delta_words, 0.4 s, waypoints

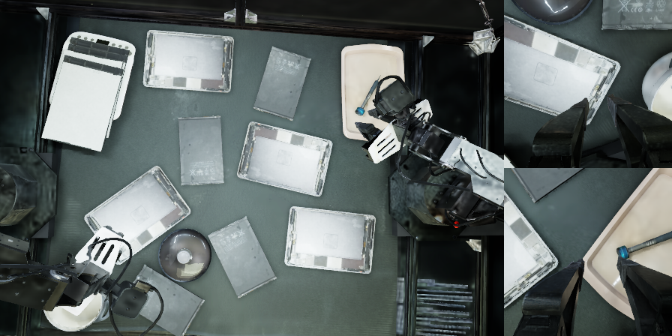R 286 748 156, -36 82 44, 77 0 64, 31. L -241 740 -127, 5 100 0, -49 2 -87, 18. Camera 840, 6 100 7, 100 -6 0

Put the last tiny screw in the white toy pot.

R right 0 tipaway 0 close 1 L right 91 down 11 away 111 ccw 15 tipright 6 open 1
